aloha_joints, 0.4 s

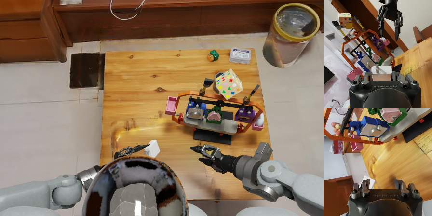R joints -22 -2 -60 133 143 -5 8, 308 -146 208, 44 63 -64, -37 -52 -77, 59. L joints 55 -26 44 -109 9 -20 -20, 325 12 171, 48 -87 -13, -70 -29 -65, 49. Camera -64 -32 1318, 44 0 -90, 0 -100 0
[0.964, -0.452, 0.766, -1.911, 0.164, -0.343, -0.348, 0.48, -0.382, -0.029, -1.048, 2.323, 2.489, -0.088, 0.133, 0.58]

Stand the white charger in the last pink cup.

[0.841, -0.391, 0.718, -2.048, -0.047, -0.195, -0.084, 0.07, -0.356, -0.172, -1.017, 2.275, 2.394, -0.253, 0.026, 0.59]
